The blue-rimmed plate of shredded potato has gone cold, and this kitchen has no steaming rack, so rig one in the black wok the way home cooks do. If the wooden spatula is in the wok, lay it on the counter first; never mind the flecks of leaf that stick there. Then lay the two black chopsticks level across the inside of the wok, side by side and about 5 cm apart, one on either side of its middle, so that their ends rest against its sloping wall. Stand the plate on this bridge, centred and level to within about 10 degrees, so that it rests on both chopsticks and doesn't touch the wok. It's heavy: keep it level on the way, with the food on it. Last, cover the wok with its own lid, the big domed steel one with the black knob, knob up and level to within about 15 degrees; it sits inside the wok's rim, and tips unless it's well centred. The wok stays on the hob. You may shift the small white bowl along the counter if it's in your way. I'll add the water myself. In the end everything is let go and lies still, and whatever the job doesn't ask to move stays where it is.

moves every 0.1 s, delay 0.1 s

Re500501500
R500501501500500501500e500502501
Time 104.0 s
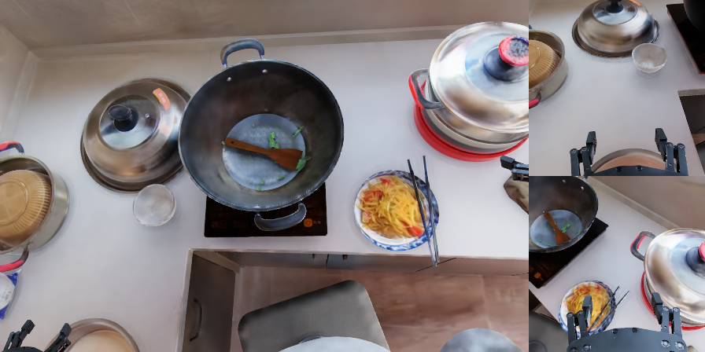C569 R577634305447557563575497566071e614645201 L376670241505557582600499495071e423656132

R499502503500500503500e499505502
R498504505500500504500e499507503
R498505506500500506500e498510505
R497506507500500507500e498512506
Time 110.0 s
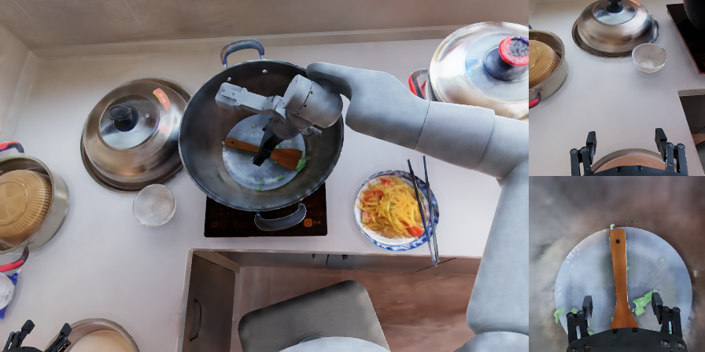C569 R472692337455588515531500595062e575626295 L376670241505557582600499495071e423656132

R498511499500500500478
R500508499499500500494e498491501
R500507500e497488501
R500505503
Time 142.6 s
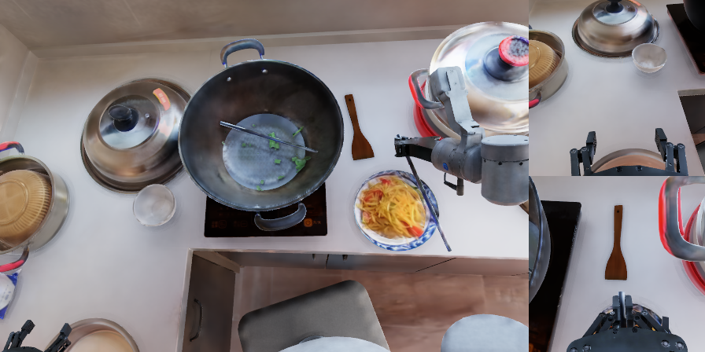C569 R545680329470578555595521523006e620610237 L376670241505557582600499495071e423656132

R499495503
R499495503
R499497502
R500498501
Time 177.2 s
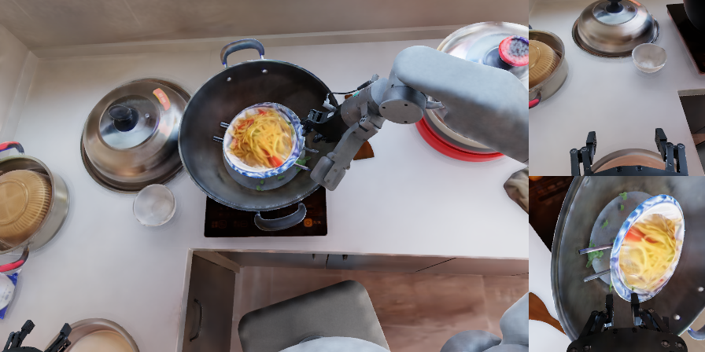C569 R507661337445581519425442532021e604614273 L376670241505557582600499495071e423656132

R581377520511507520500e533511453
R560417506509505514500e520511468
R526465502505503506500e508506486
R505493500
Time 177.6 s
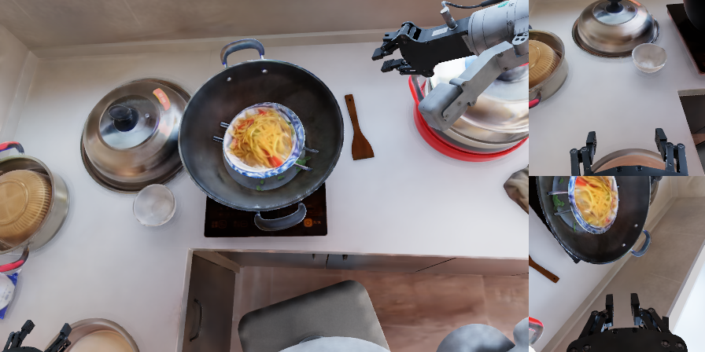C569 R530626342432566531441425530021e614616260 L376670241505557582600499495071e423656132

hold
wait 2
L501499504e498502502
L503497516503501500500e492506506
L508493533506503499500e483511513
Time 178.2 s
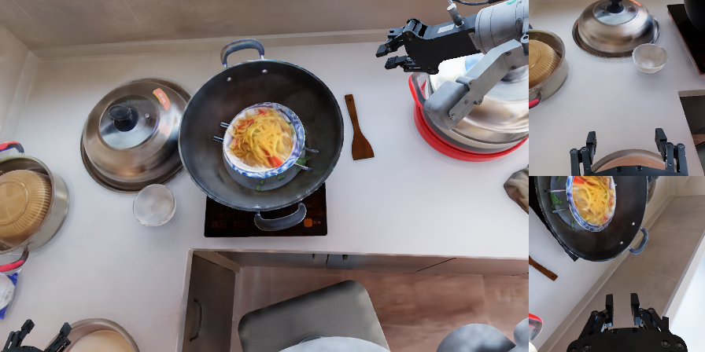C569 R530626341432566531441425530021e614616260 L376669244505556582600499495071e421658134

L515488547508505499500e474515521
L521483558509507500500e467516528
L527479564509508500500e462514535
L532476565507508502500e458510540
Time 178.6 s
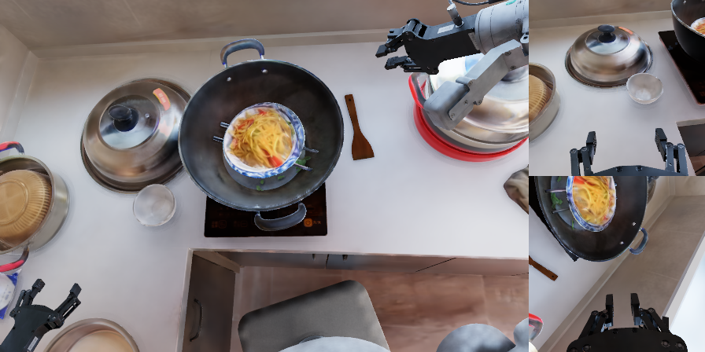C569 R530626341432566531441425530021e614616260 L383663266512546588599499487071e409662144

L535473562506508505500e457503543
L537472557504508507500e457494544
L535475549501506510500e459486544
L529478540500504513500e463478540
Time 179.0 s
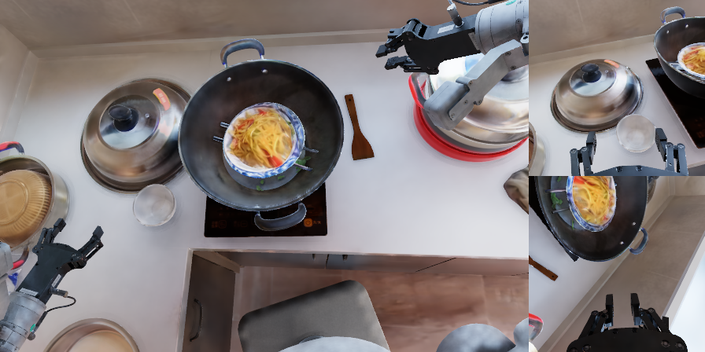C569 R530626341432566531441425530021e614616260 L396654290515544589597509479071e393660161

L521482531499502515500e468471534
L511486522497499517500e473466528
L501488514496497518500e478464521
L493489508497495517500e484465514
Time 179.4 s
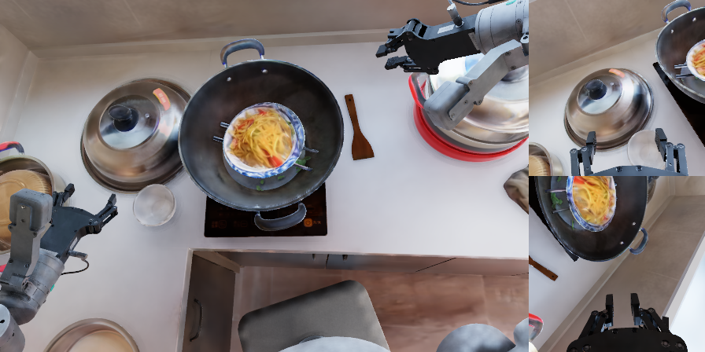C569 R530626341432566531441425530021e614616260 L400648299503549587593530480071e381649172

L487491504498494515500e489469508
L486493500498494513500e493474504
L488494498498495510500e495480502
L493496498499498506500e498488501
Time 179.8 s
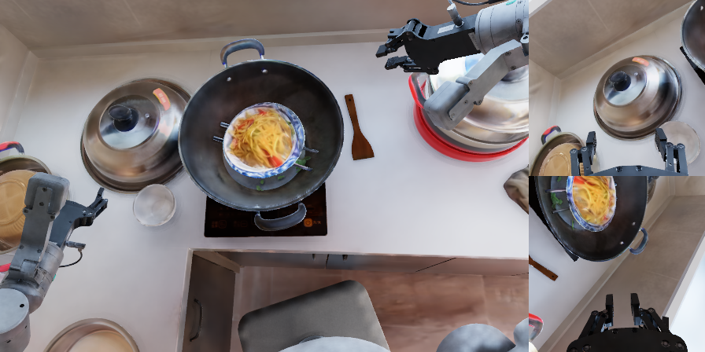C569 R530626341432566531441425530021e614616260 L394645300485551585588547487071e377638175

L497498499e499495500
hold
hold
hold
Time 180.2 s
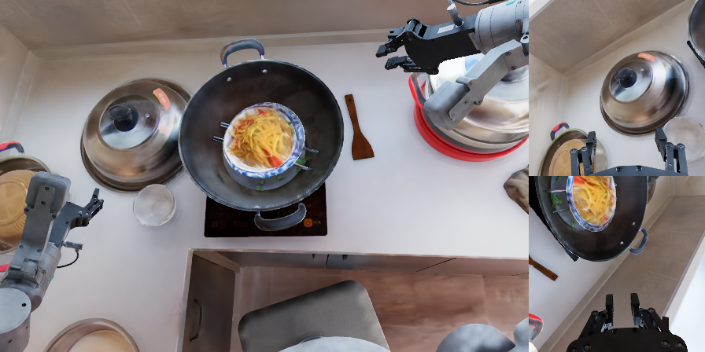C569 R530626341432566531441425530021e614616260 L393645300485551585587548487071e377638175

hold
L497499503501499499500e500501502
L488497510504495496500e500508506
L474497519507491490500e501519511
L464499527510488485500e502528517
L456505534511484482500e504534525
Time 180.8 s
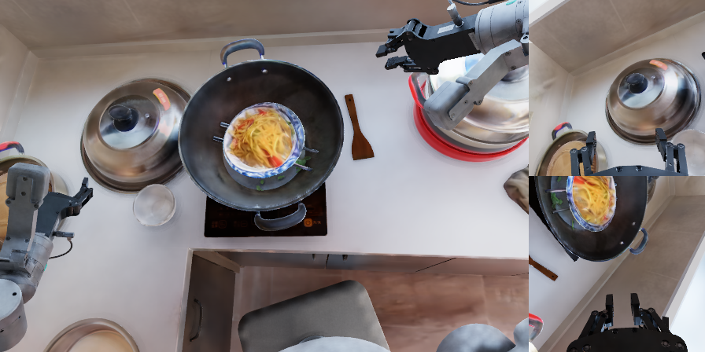C569 R530626341432566531441425530021e614616260 L381644309479543588594534506071e378645182

L455516539510483480500e507537534
L460527545509482479500e510537542
L469539550506481479500e514534551
L485548555503482480500e517528559
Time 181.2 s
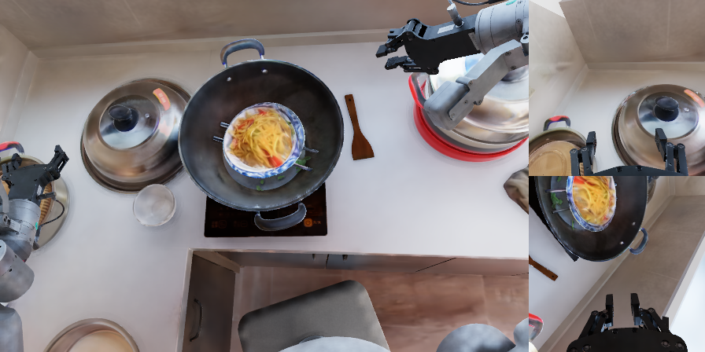C569 R530626341432566531441425530021e614616260 L365656327466541585593505535071e383658199

L502551557499484482500e521520563
L518549556496485486500e525511566
L529542552494487491500e527503565
L537534545493489495500e529496560
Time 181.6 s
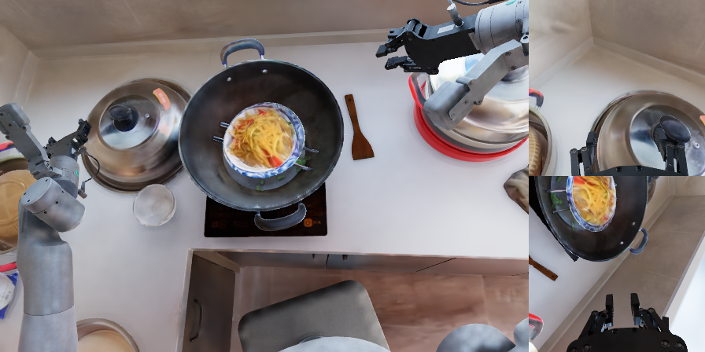C569 R530626341432566531441425530021e614616260 L369674346457551575584492554071e391663221

L539523537493490498500e529490554
L537513529493492501500e528487546
L531505521494493503500e524486537
L523501513496495503500e518488526
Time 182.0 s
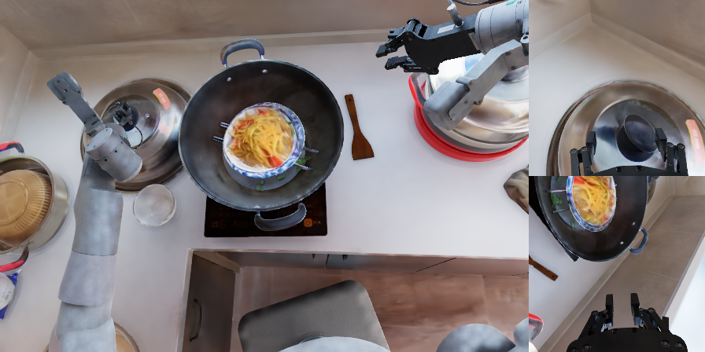C569 R530626341432566531441425530021e614616260 L384681358447557562575498566071e401659240

L514499508498497502500e511492515
L505500503e505497506
hold
hold
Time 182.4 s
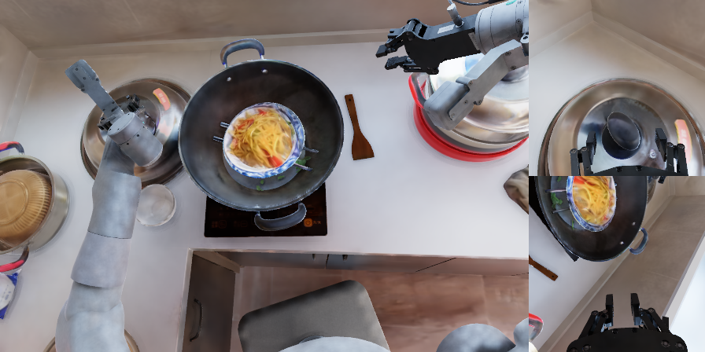C569 R530626341432566531441425530021e614616260 L386680360445557560573499568071e404657244

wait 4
L498504502
L497508504
L497507504
L497506504
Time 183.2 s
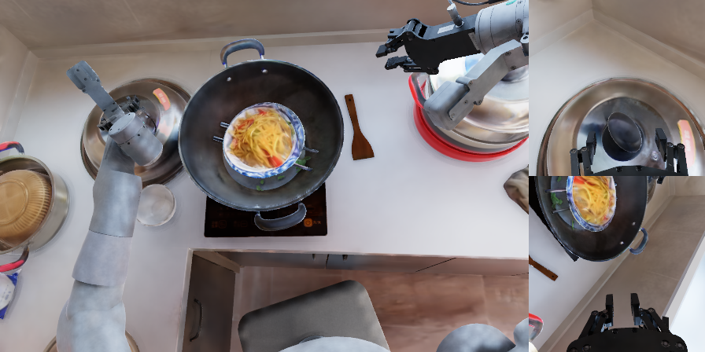C569 R530626341432566531441425530021e614616260 L385683361445558560573500568071e405657245

L497505504
L498506503
L498505503
L499503503
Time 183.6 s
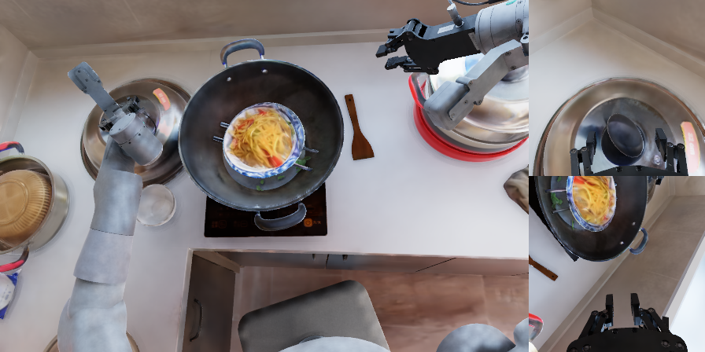C569 R530626341432566531441425530021e614616260 L383686362445558560573500568071e405657245

L499503502
L499503503
L498504503
L498503503
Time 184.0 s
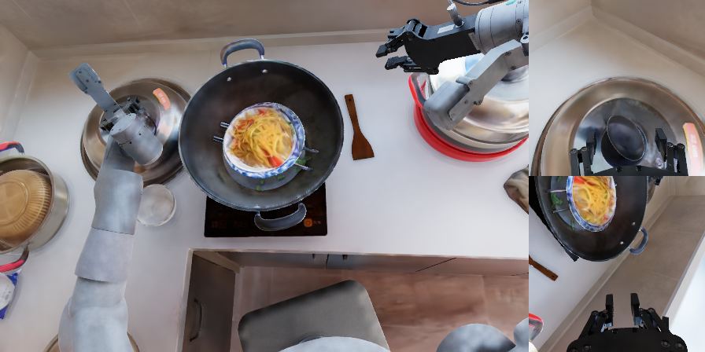C569 R530626341432566531441425530021e614616260 L383687363445558560573500568071e406657245

L499502502
L499502502
L499502502
L499502502
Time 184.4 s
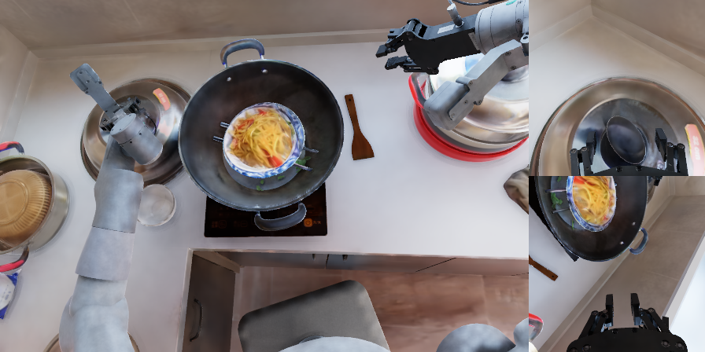C569 R530626341432566531441425530021e614616260 L382688363445558560573500568071e406657246

L500501502
L500502502
L499502502
L499502502
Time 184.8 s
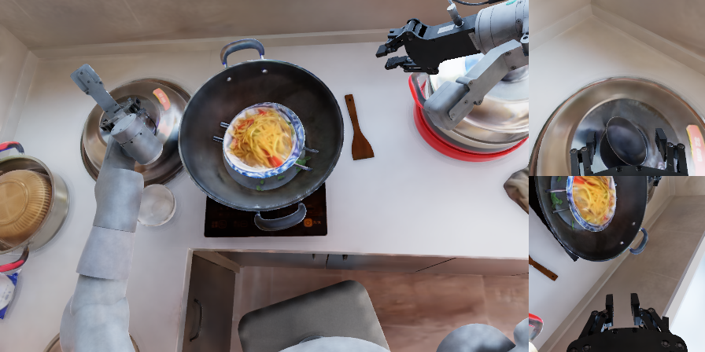C569 R530626341432566531441425530021e614616260 L382689364445558560573500568071e407657246

L499502502
L499502503
L499502502
L499501502
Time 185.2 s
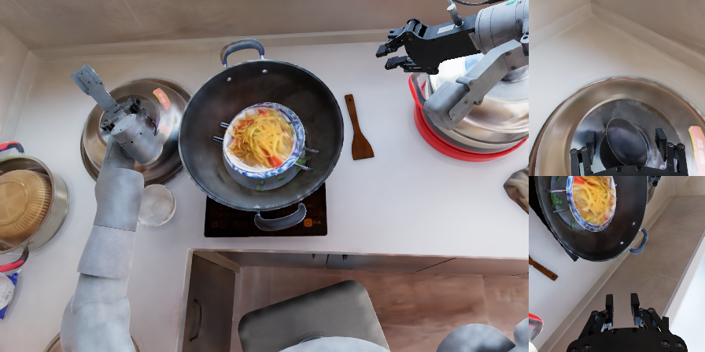C569 R530626341432566531441425530021e614616260 L381690364445558560573500568071e407657246

hold
hold
L501499501500501501460
L501499501500501501460
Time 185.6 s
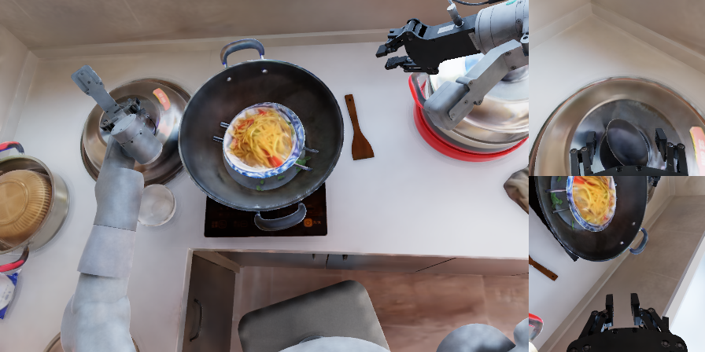C569 R530626341432566531441425530021e614616260 L381691365444558560573500568059e407657247

L500499501500500500460
L500499500500500500460
L500499500500500500460
L500499500500500500460
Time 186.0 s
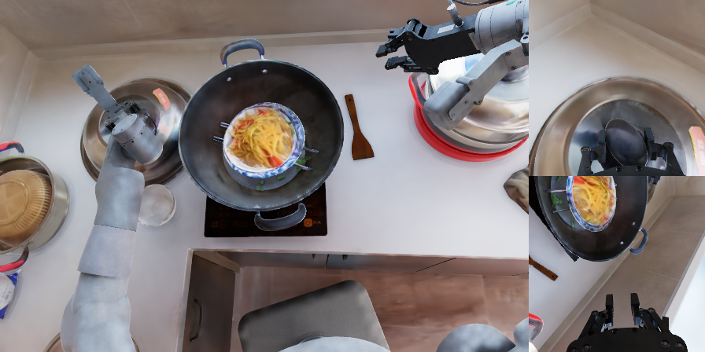C569 R530626341432566531441425530021e614616260 L381691365445558560574500568045e406656247

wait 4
L499488501500501499490e496495500
L498458501500504498490e486482499
L498418499500509498490e475465498
L500387494501513500490e470453495
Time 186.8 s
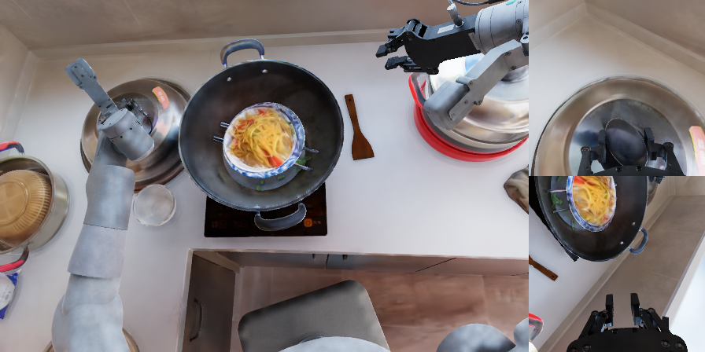C569 R530626341432566531441425530021e614616260 L382677364451562562579500562045e402650246

L504380487502515502490e471451491
L506396482503515504490e476458488
L505431485503510504490e485473490
L501470493502503502490e494489495
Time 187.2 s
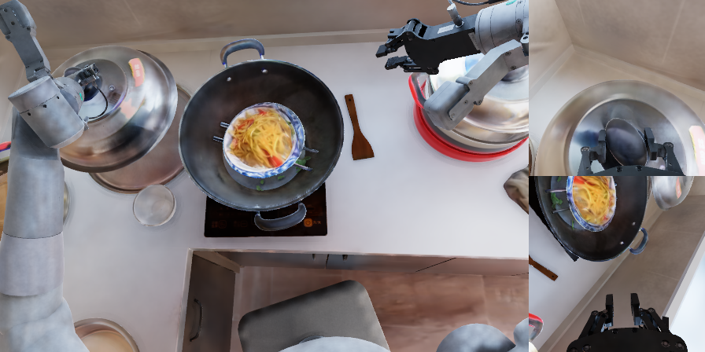C569 R530626341432566531441425530021e614616260 L385638357462559571589503545045e393635243

L500493499
hold
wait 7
L514494503502503500490e500497501
L552479508505509499490e503488505
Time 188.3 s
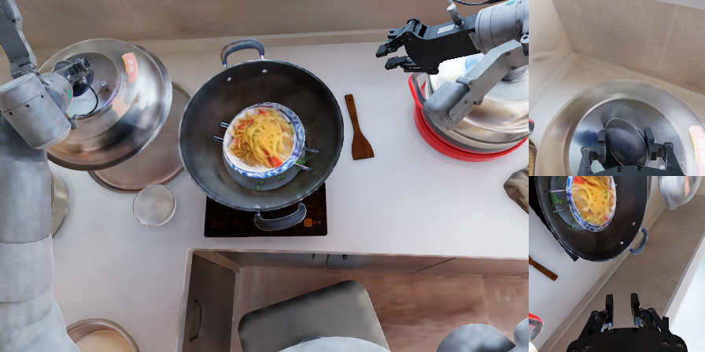C569 R530626341432566531441425530021e614616260 L389635358465558573590501543045e393630243

L603465509508518499490e507477510
L640462499508525500490e511467512
L653477480504528501490e513461511
L641497462500526502490e514460509
